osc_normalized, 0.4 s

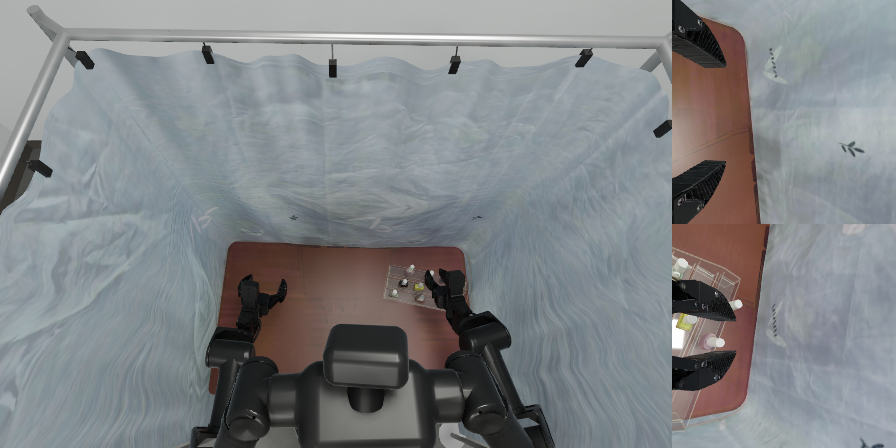R 378 -304 209, 77 7 -64, 10 -99 1, 36. L 377 288 226, 81 -15 -56, -18 -98 1, 105. Camera 28 54 1486, 40 -1 -92, -3 -100 0

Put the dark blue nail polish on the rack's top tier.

[-0.034, 0.259, 0.010, 0.011, -0.047, 0.054, 0.30, 0.000, 0.000, 0.000, 0.000, 0.000, 0.000, -1.00]
